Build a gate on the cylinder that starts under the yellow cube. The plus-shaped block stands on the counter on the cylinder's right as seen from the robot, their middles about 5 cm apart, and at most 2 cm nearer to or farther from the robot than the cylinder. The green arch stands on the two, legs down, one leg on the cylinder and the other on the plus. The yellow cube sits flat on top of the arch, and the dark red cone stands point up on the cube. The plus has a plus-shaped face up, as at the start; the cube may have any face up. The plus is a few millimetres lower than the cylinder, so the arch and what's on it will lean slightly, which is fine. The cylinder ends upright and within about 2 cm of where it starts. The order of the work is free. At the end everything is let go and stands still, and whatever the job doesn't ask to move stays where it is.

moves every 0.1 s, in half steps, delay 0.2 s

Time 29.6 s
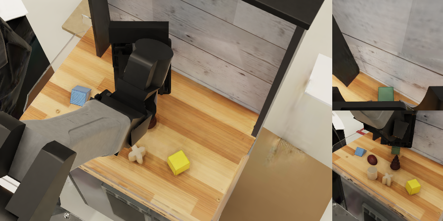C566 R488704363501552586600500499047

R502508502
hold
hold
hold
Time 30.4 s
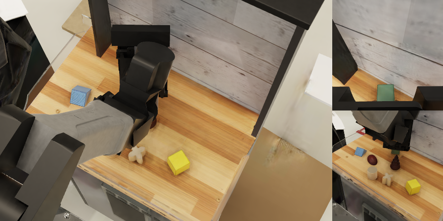C566 R488707363501552585600500499031

R498502498498500500490
R500502498498500500490
R505478507504502498490
R510454515509502495490
R515434506506510497490
R519418492504518496490
R515400474504538496490
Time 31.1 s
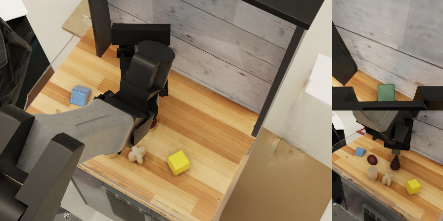C566 R488707364501553585600500499028

R513388461504556496490
R508400451506574499490
R499428439506584501490
R495470425504592504490
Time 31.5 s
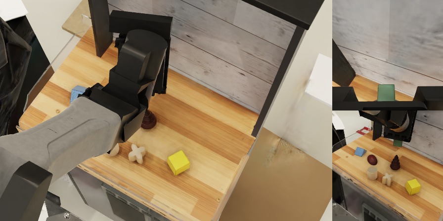C566 R489691360518552583598499479028

R498498413501598508490
R503496420507600509490
R508480430515600508490
R508484434517600506490
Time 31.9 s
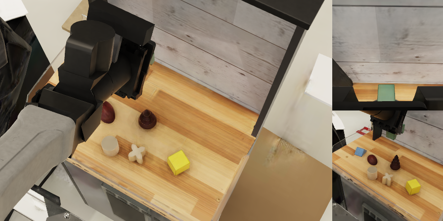C566 R486687354545553572585500447028

R505490438519600506490
R504480452526598505490
R504470466532598502490
R500474470534596502490
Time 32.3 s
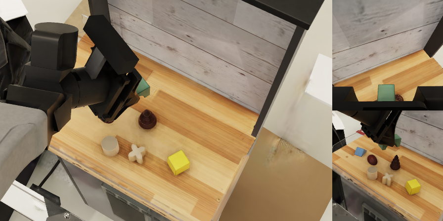C566 R483690342569558544554500416028

R497480471536596500490
R496486469533592496490
R494492469531588494490
R497514475523574491490
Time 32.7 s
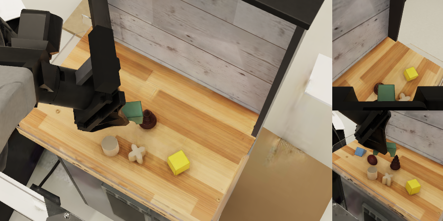C566 R481690332579561507511496401028

R498534482515564490490
R499546488513542491490
R499552492513524493490
R499534494511512495490
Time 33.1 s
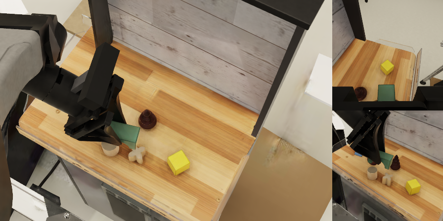C566 R481695324578557475473494404028

R498528484502506498490
R498520482
R498514484
R498512484
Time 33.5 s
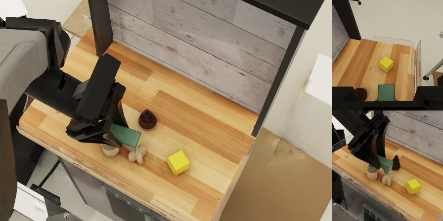C566 R481697325578557475469500405028

R498512484
R498512484
R498510486
R499506492
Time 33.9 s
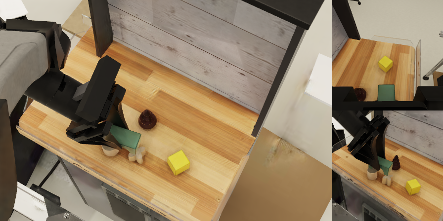C566 R481698324578557474469499405028

hold
hold
hold
hold
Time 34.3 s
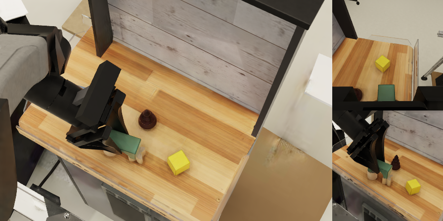C566 R481699323578557473468498405028

R498498500500500500540
R500498500500500500540
R500496502500500500532
R500496502500500500510
R499480510504498500500
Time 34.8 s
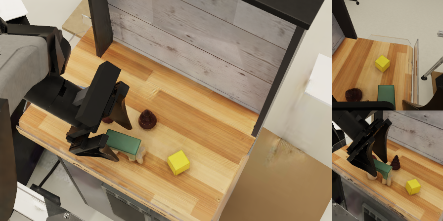C566 R481699323578557473468498405065

R500464516506496501500
R495444507493482511500
R490426497477468521500
R509434491488448535494
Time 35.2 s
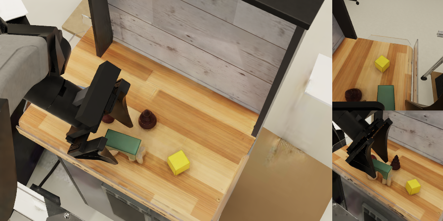C566 R480699323578557473469497405069

R532456488503436545494
R548472469499426546493
R544492451483414542500
R540498464479406540493
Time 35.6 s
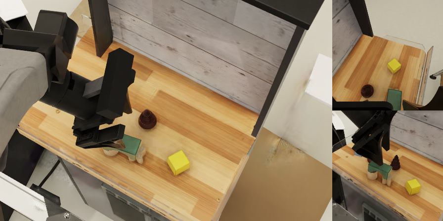C566 R486689325571570498492505400061

R539492474480402536500
R551500474480414534500
R562510473482426532500
R548526484487444527500
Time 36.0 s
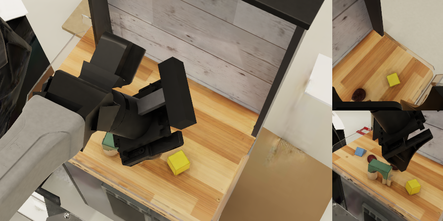C566 R494689319556582514522501403052

R525544491490458519500
R506530501495470511500
R500516504497482506500
R498510498498490504500
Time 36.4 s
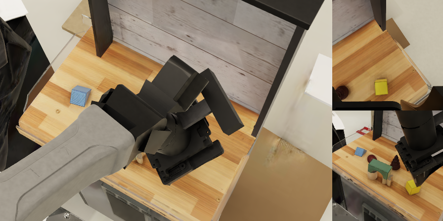C566 R502694315539590520546499411052

R501510494498494504500
R503508494
R503510492
R503508494
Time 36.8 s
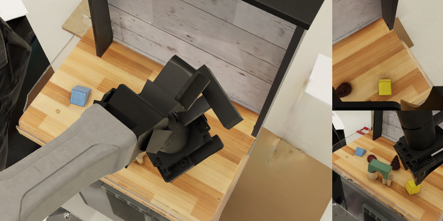C566 R501695316537590521549500413052

R500504496
hold
hold
hold
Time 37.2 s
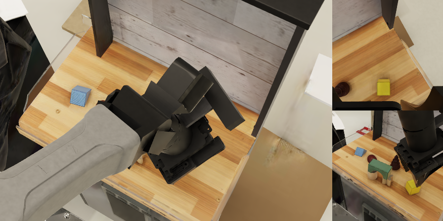C566 R501695315536591521550500413052

R505522507
R513542514
R513560514
R507564509
R504550502
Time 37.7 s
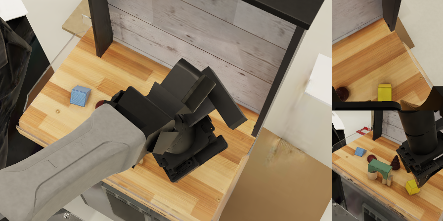C566 R503700317537590521550500413052

R502536500
R500518500
R502506502
hold
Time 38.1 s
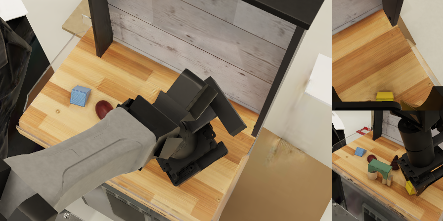C566 R504708318536591520550500413052

hold
hold
R502498502500500498464
R502498502500500498464
R500500500500500498478
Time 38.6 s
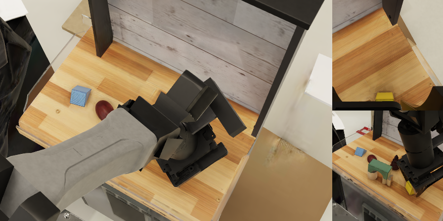C566 R504709318536591520550500413039

R500500500500500500492
R498500500500500500492
R498500500500500500492
R505480507502500496490
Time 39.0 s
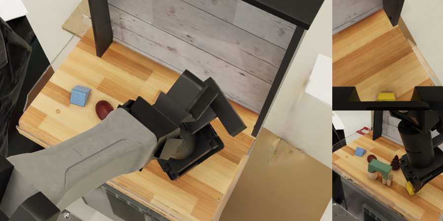C566 R504709318536591521550500413025

R513460514507500493490
R510438515507498493490
R510416515507496493490
R514380522511486491490
R515352530515476490490
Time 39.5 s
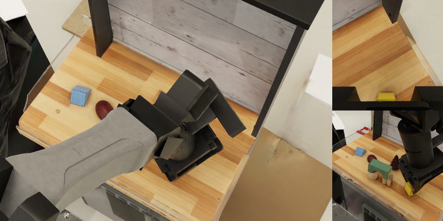C566 R502707316533593517550498413025

R496350536520458488490
R475362537521442488490
R444410532517432496490
R422448531512424499490
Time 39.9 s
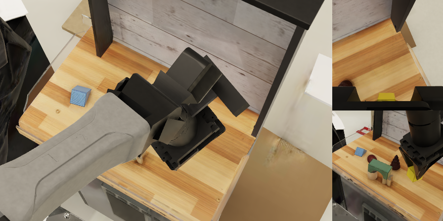C566 R502692317532592523560500420025

R407470533510422501490
R400478529508424501490
R409502518506436503490
R422520513504448502490
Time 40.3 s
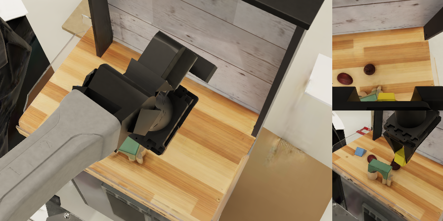C566 R491686322520591537584503446025

R451536506502468502490
R473538507502482502490
R489524505502490500490
R492514503502494500490
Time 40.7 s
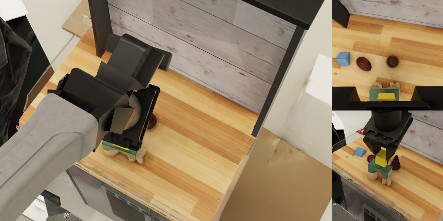C566 R480692323508591540595506468025

R494506503
R494502503
R494500503
R494500503
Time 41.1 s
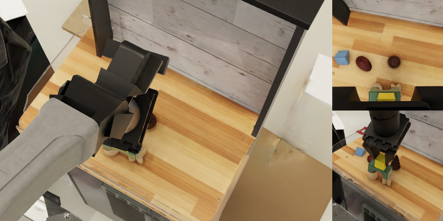C566 R480693323507591541595506470025

R494500503
R494500503
R496498502
hold
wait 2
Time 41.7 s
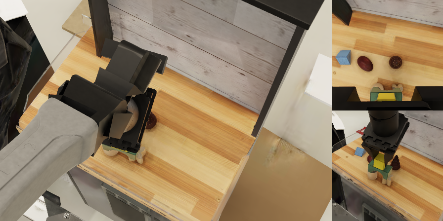C566 R479694323507591541595506471025

R500498500500500500526
R500498500500500500526
R500498500500500500519
hold
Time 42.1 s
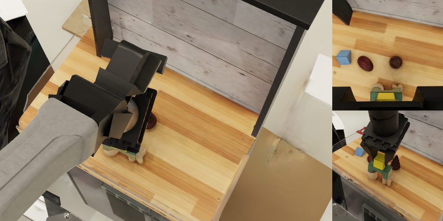C566 R479694323506591541595506471042

R503478506504500498500
R507458513509500495500
R511434511507508493500
R519408512509516491500
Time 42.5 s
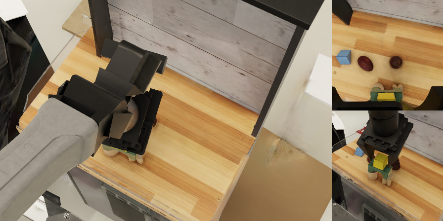C566 R478694323506591540595507471051

R547408550514528484500
R567424582516540480500
R561494578512540481500
R546562558506536487500
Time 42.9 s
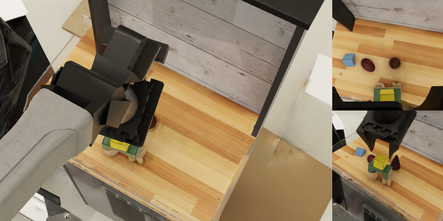C566 R482683328512589544593505465051

R524586517497528494500
R507588489488520499500
R506554485490514499500
R509524493496510498500
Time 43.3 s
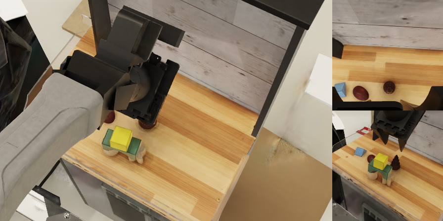C566 R486693336522586545589502454051

R510508497498508498500
R508506497498508498500
R509506495496508498500
R509506495496508498500
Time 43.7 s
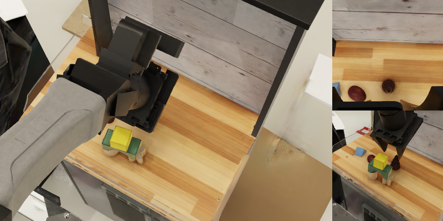C566 R486695336522587544588501453051

R506506497498506500500
R504506498
R502504498
hold
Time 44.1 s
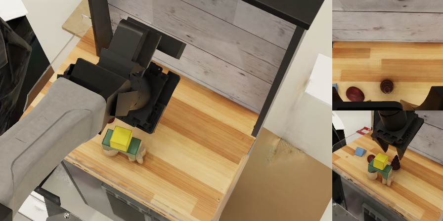C566 R487695335524587543587500451051

hold
hold
R509520509
R514540518
R514560518
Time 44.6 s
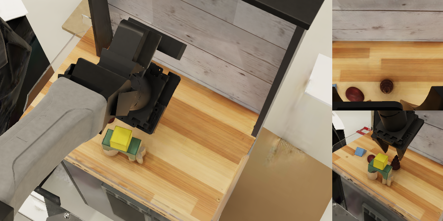C566 R487696336525587543587500450051

R511568511496500502500
R507554505
R504540500
R504520498
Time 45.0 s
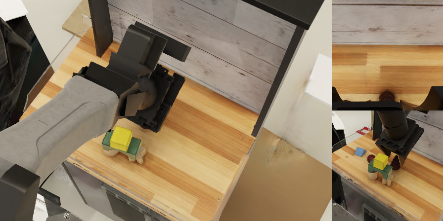C566 R489705340525587543587500450051

R504508498
R502502496
R502500496
R502500496
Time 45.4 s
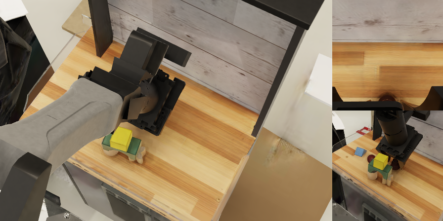C566 R489709340524587543587500450051

R504498498
R504498498
R504498498
hold
hold
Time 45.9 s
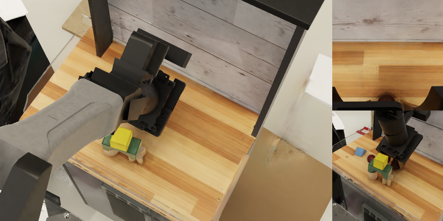C566 R489709339525587543587500450051

hold
R500498502500500500469
R500498502500500500469
R500498502500500500484
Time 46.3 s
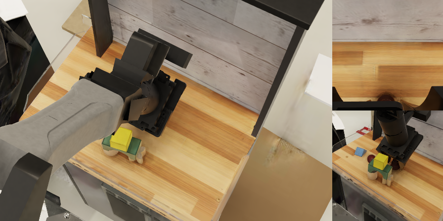C566 R490709339525587543587500450043

R500498502500500500491
R500498502500500500491
R500498502500500500491
R505478511504500496490
R510456519509500495490
R510432519509500495490
R510410519511500493490
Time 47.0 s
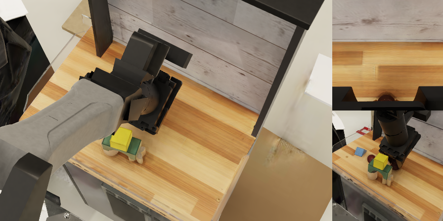C566 R490709339525587542587500450030

R509372525515498494490
R509344525517498494490
R505326523521498494490
R498322514523498497490
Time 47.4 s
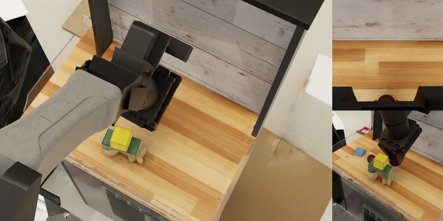C566 R489701338523589539587500450030

R472374466518498502490
R450424428515498506490
R441480417509498507490
R445522423505498509490
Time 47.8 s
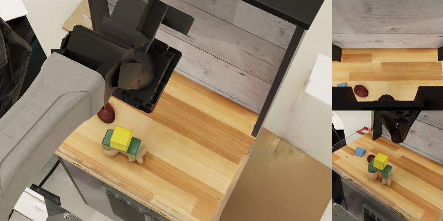C566 R487679335524587543586501450030

R463550457501498510490
R480556484499498508490
R490536499501498506490
R490520501501498506490
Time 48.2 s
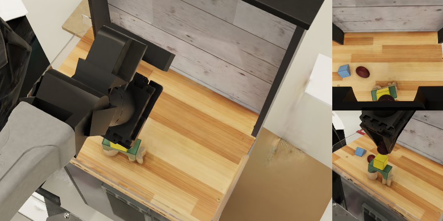C566 R481684323522587543586503450030

R492512501
R492510503
R492508501
R492508501
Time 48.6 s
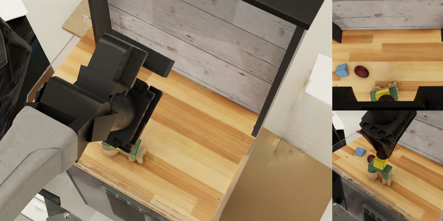C566 R481685323521588543586504450030

R492508501
R492508501
R492506501
R496504502
hold
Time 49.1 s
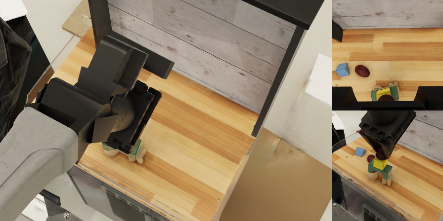C566 R480686323520588544587505451030

hold
hold
hold
R500500500500502500523
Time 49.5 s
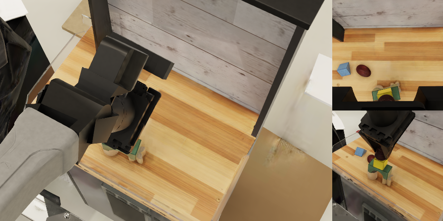C566 R480686323519588544587506451030

R500498500500502500523
R500498500500502500516
hold
R504484504502500498500
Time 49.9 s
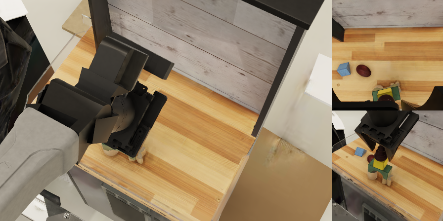C566 R480686323519588544587506451053

R507468511504500496500
R507446511504500496510
R507422511507500495510
R502392500513500491518
